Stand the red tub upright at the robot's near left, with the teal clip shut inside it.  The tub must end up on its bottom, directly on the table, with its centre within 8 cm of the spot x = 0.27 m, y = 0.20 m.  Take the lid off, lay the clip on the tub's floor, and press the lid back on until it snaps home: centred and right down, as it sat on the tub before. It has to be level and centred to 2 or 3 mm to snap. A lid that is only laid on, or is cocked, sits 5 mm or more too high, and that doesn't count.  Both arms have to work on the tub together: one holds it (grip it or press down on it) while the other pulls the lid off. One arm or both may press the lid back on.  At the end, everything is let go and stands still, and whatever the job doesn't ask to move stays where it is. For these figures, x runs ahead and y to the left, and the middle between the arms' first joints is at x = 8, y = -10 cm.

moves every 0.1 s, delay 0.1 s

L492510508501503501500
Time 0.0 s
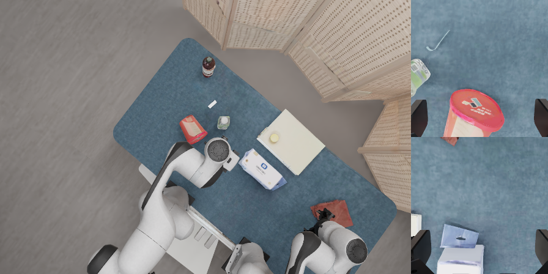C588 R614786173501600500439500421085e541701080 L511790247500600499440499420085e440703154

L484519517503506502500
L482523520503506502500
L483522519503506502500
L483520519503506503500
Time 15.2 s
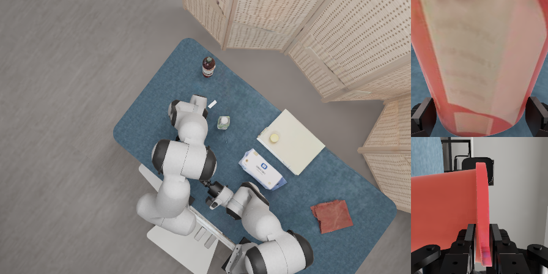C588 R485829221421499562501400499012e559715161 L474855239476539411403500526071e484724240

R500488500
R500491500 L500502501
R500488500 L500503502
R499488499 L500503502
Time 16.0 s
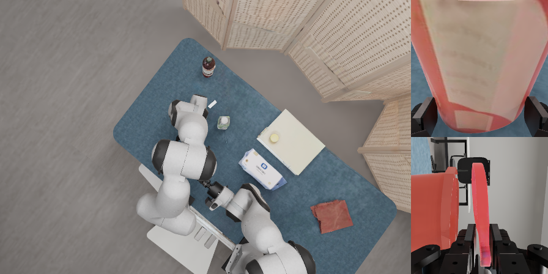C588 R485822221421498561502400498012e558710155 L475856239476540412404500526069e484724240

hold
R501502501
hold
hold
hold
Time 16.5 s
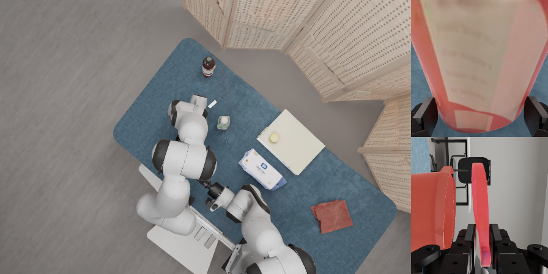C588 R485821221421498562501400498012e558709153 L474855239476540411404500526069e484724240

hold
hold
hold
hold
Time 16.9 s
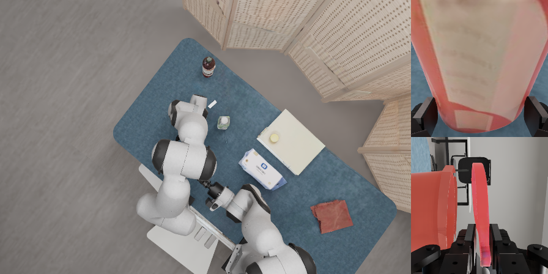C588 R485822221421498562502400499012e559709154 L474855239476539411404500526069e484724240

hold
R514498494500496500490 L500500500500500500516
R527496489500493500490 L501500500500500500516
R534494489500494500490 L501500500500500500516
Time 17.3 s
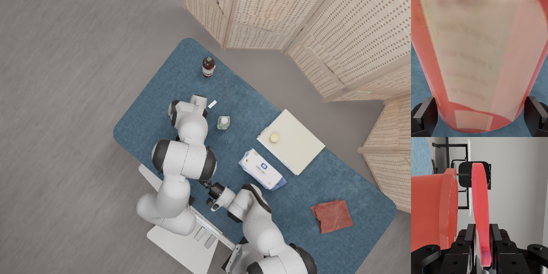C588 R490822219418498558501400499012e560708153 L474855239476539411404500526074e484724240

R529493489500494500490 L505493512501499500510
R523494487500493500490 L510485524503499500500
R530494489500493500490 L513479532503499500500
R534493488500493501490 L517482521507497499500
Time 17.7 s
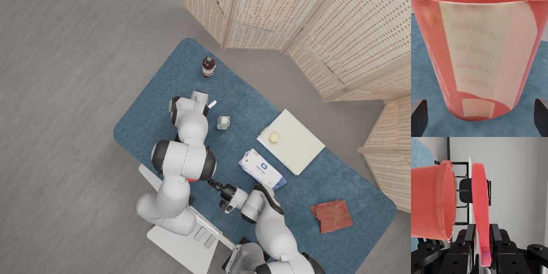C588 R504819214413498549501400498012e567706149 L478849249477543413403500525085e483721238

R533493486499492501490 L520489511511495498500
R528494489500493500490 L519492503512495497500
R529494489500493500490 L518492501512496498500
R529493488500492500490 L519496501513495498500
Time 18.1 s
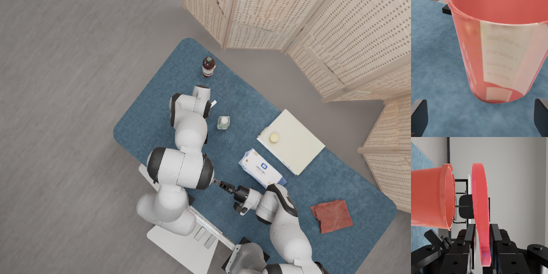C588 R515818209408498540502400499012e572705146 L486846251485558420402499518085e481714231

R529494489500493500490 L518497499512496498500
R530493489500493500490 L517495497512495498500
R529494487499492500490 L518497499513495498500
R529494490499493500490 L517497498512495498500
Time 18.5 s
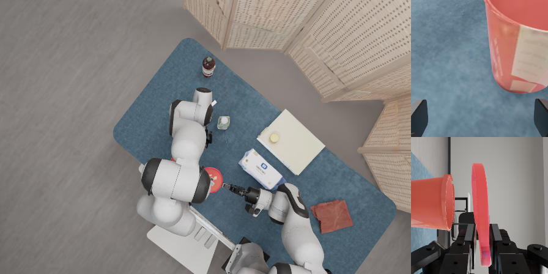C588 R526816205405498531501400499012e576705145 L492844252491570429401500512085e478708222

R530494490500494501490 L517496496511496498500
R528494488500493501490 L518496499513495497500
R528495489500493500490 L517497499512495498500
R531494489500493500490 L517495497512495498500
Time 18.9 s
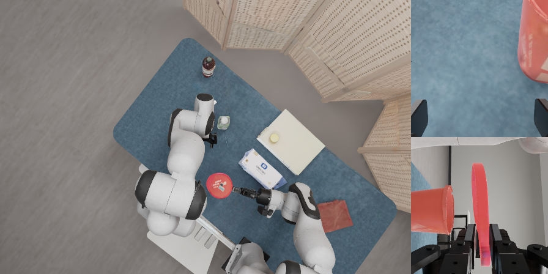C588 R539814201403498522502400499012e581705144 L499842251498581441400502506085e475702212

R530494488500492500490 L518497499513495498500
R528496490499493501490 L517497499512495498500
R516498495499497501490 L519495496513495498500
L522494499516494497500
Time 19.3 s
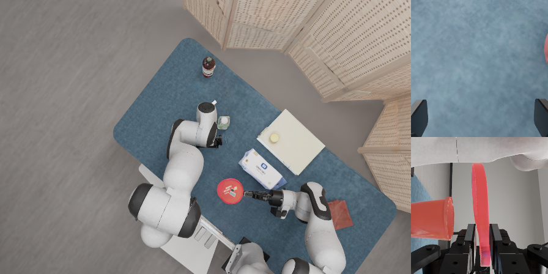C588 R549812197401497514503400500012e585706144 L507840252504591458400504499085e470698200

R496499500 L526493498519493496500
R498499502 L525493495518493496500
R499499501 L524494499518493497500
L525493499518493497500
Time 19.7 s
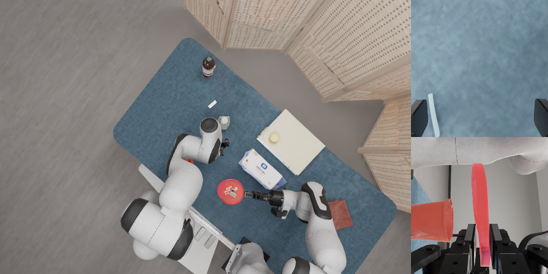C588 R548812197401497514503400500012e585707144 L518837251512598484401511491085e466695189

L515496498511495498500
L512497497509496498500
L512496501510495498500
L517494500512495498500
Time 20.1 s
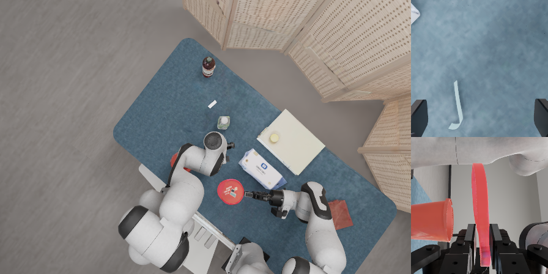C588 R548812197401497514503400500012e585707144 L523835252515599498402515487085e465695184

L508498496506498499500
L505498501505498499500
L506497502506498499500
L508498500507498499500
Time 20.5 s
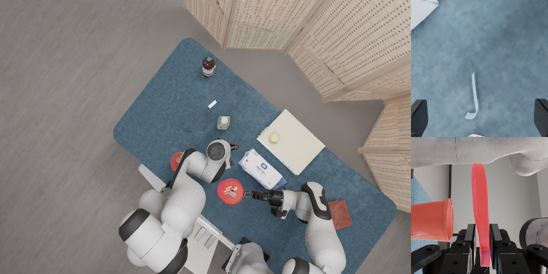C588 R548812197401498514502400500012e585706144 L527834251517598507403518486085e465695182

L507498499506497499500
L506497501505497499500
L506497500505498499500
L505498500505498499500
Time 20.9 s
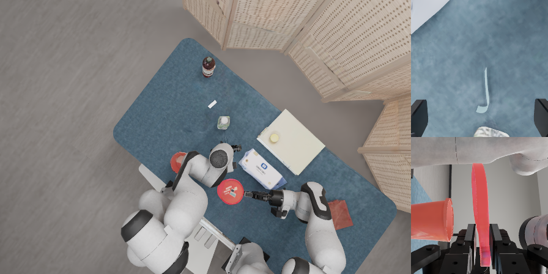C588 R548812197401498514502400500012e585706144 L530833251518597514403520484085e465695181

L501499500503499499500
hold
hold
hold
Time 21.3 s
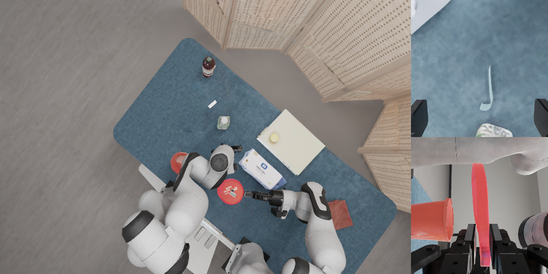C588 R548812197401498514502400500012e585706144 L530833251518597516403521484085e466695180

hold
hold
hold
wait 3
L501515501500500500460
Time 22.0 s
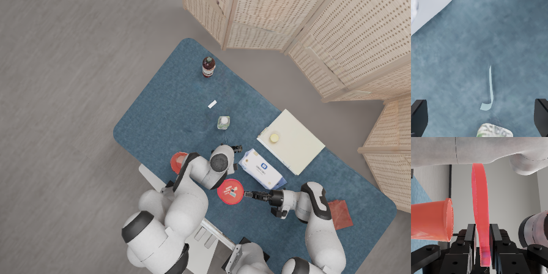C588 R548812197401498514502400500012e585706144 L530833251518597517404521484085e468695183

L501530501500501500460
L501538501501501500460
L502525503501500500460
L504515503500500500463
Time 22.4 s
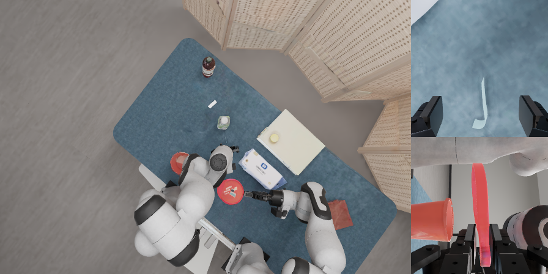C588 R548812197401498514502400500012e585706144 L530845251518597517403521485047e476697194

L503515502499500500473
L502519502500500500482
L503516502501500499493
L502511503
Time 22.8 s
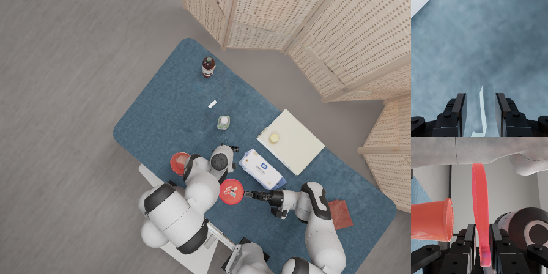C588 R548812197401498514502400500012e585706144 L530851251518597517403520485024e481699200

L502509502
L503508501
L503508500
L502508501
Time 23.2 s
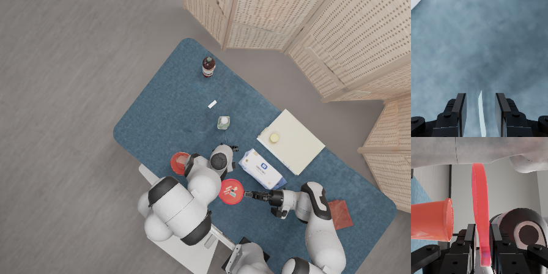C588 R548812197401498514502400500012e585706144 L531854251518597517403521485024e483701205

L502508501
L502505501
L502503501
hold
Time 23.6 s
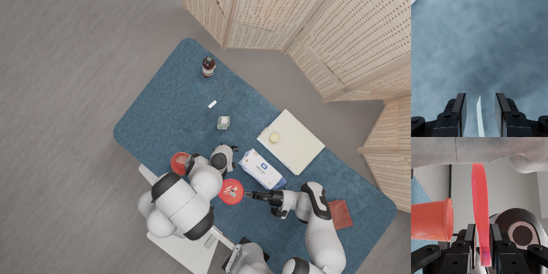C588 R548812197401498514502400500012e585706144 L531856252518597517403521485024e485702207

hold
hold
hold
hold
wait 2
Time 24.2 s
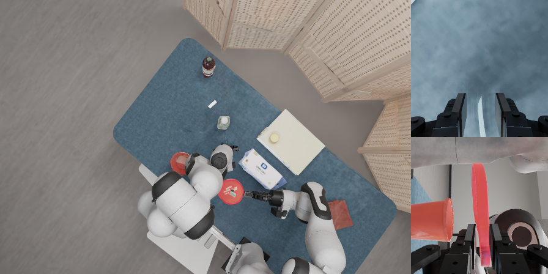C588 R548812197401498514502400500012e585706144 L531856252518597517403521485024e485703208

hold
L500500500500500500476
L500500500500500500476
L500500500500500500479
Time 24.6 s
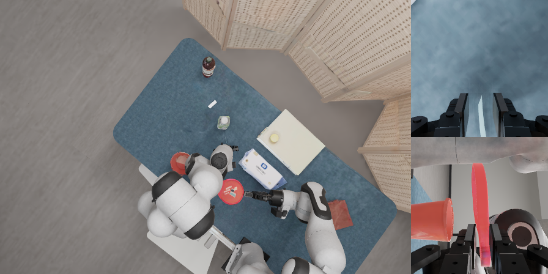C588 R548812197401498514502400500012e585706144 L531856252518597517403521485011e485703208

L500500500500500500489
hold
hold
hold
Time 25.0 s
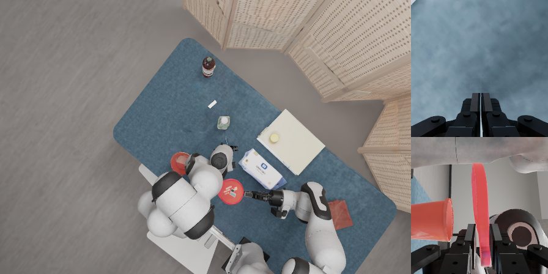C588 R548812197401498514502400500012e585706144 L531856252518597517403521485002e483702205

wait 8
L497477497
L494455495499500500498
L485440492497501501498
L482445487494501501498
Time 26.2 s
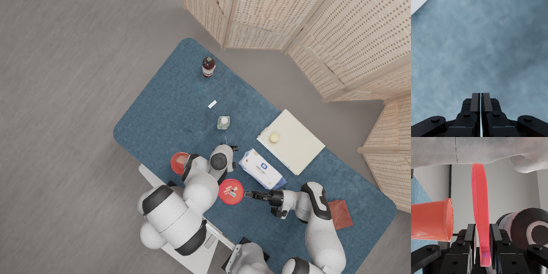C588 R548812197401498514502400500012e585706144 L529841250518597515403521485002e473698190

L475453489493501502498
L472453490492501502498
L469454487491501502498
L467457486490502502498
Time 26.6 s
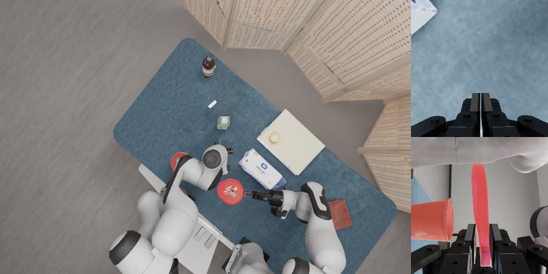C588 R548812197401498514502400500012e585706144 L517820244516599502403516484002e454699160

L467470487490502502498
L469480487490501501498e493514471
L470487487491501501498e499511478
L468491486491502502498
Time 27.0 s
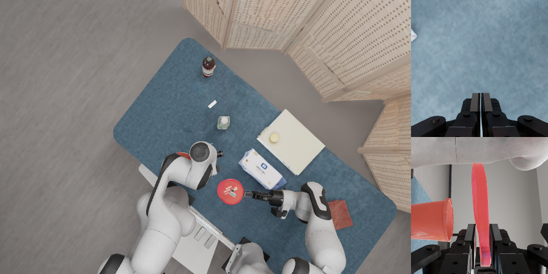C588 R548812197401498514502400500012e585706144 L505813239513599489402512483002e448704148

L467494486490502502498
L466499486490502502498
L480499493494501500498
L480500492494501500498
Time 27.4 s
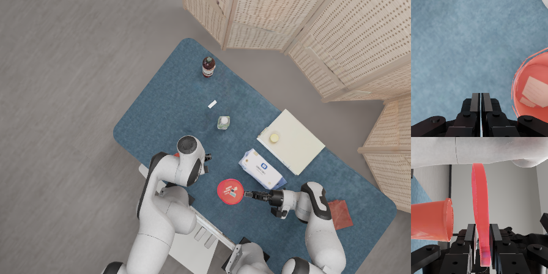C588 R548812197401498514502400500012e585706144 L492811234511596476402507484002e449706144

L475502488492502501498
L467503486490502502498
L479502493495501501498
L486502495496501500498
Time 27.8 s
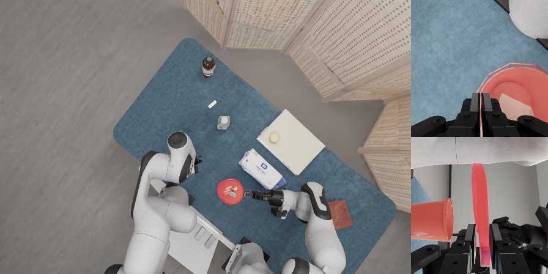C588 R548812197401498514502400500012e585706144 L482812229508594466401503485002e450706144

L486502494496501500498
L483503493495501500498
L488503496496501501498
L491502497497501500498
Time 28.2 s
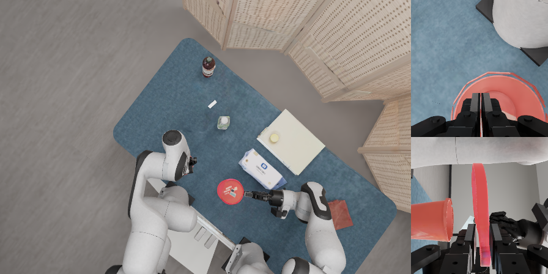C588 R548812197401498514502400500012e585706144 L477814227507591460401501486002e451705145

L493501498498501500498
L492500497498500500498
L493501497
L493501498498500500498
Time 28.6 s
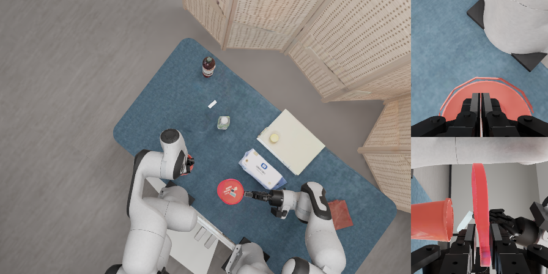C588 R548812197401498514502400500012e585706144 L474814226506590458401500486002e451704146

L494502498498501500498
L497501499
L499499500
hold
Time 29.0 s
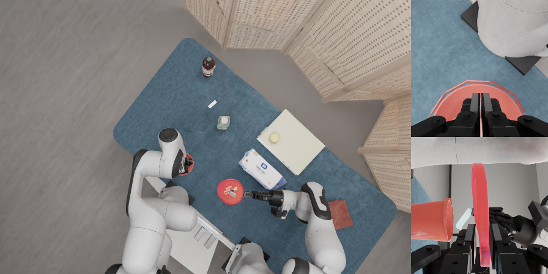C588 R548812197401498514502400500012e585706144 L473814225505590456401499486002e452704147

hold
hold
hold
hold
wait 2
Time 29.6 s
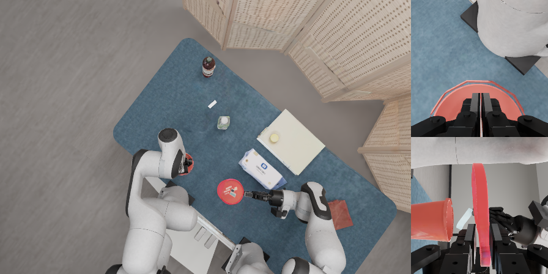C588 R548812197401498514502400500012e585706144 L473814225506590456401500487002e452703148

L501516500
L501530500
L501536501
L501533502
L501529503
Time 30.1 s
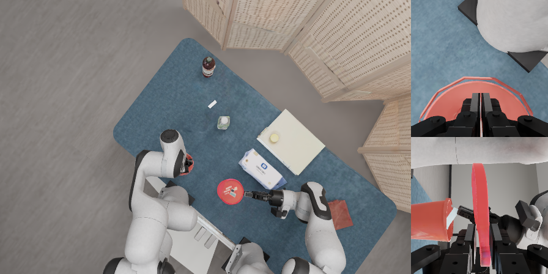C588 R548812197401498514502400500012e585706144 L472827225506590456401499487002e454700157

L501530501
L502519501
L502513501
L502513501
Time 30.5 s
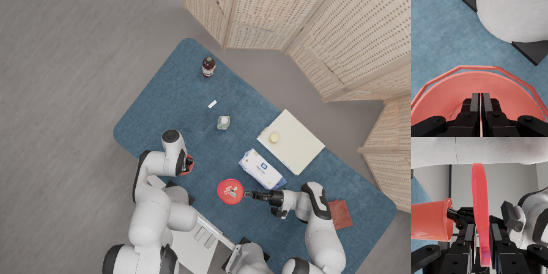C588 R548812197401498514502400500012e585706144 L473834225506590456401500487002e456697166

L501517501
L502515501
L502509501
L501508501
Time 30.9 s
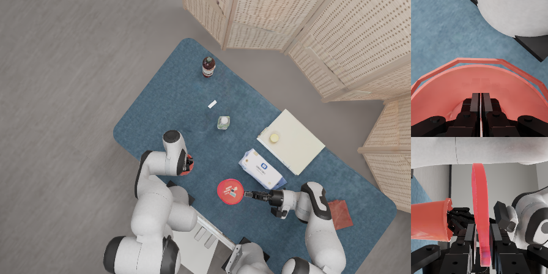C588 R548812197401498514502400500012e585706144 L473840225506590456401499487002e457696172

L501509500
L501509501
L502508500
L501506501
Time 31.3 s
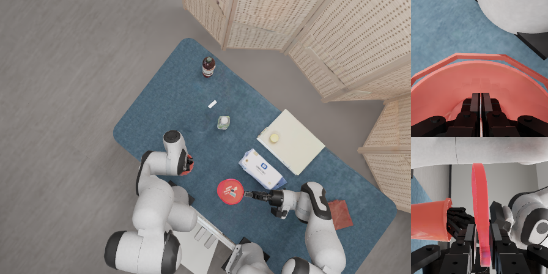C588 R548812197401498514502400500012e585706144 L473843225506590456401500487002e457695175

L501504500
L501502501
hold
hold
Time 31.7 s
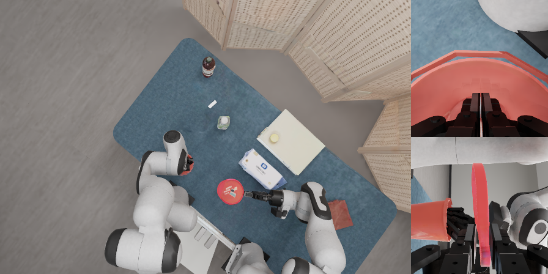C588 R548812197401498514502400500012e585706144 L473843225506590456401500487002e458695177

hold
hold
hold
hold
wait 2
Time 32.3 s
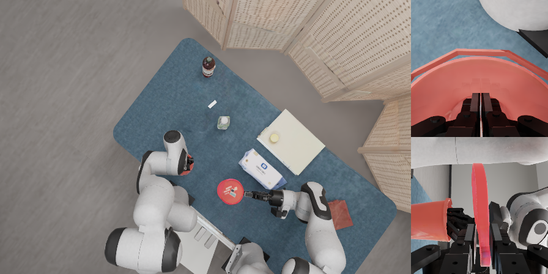C588 R548812197401498514502400500012e585706144 L473843225506590456401500487002e458695177

L500500500500500500514
L500500500500500500507
L500500500500500500505
hold
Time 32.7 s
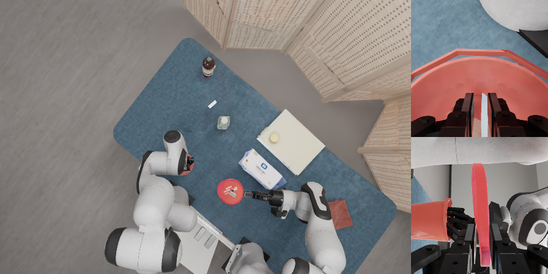C588 R548812197401498514502400500012e585706144 L473843225506590456401500487009e458695177

hold
hold
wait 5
R487503506500504500490
R473506512500508500490
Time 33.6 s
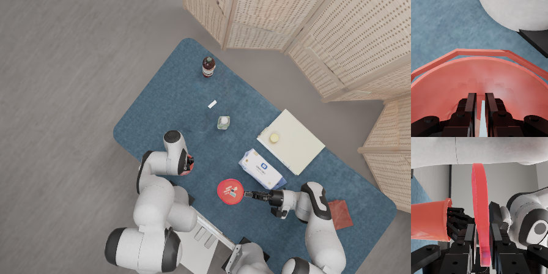C588 R546812199402497517503400500012e583706144 L473843225506590456401500487009e458695177

R467507511501508500490
R470506510501507500490 L500485500
R476505513500508500490 L500470500
R472507512500509500490 L499458499
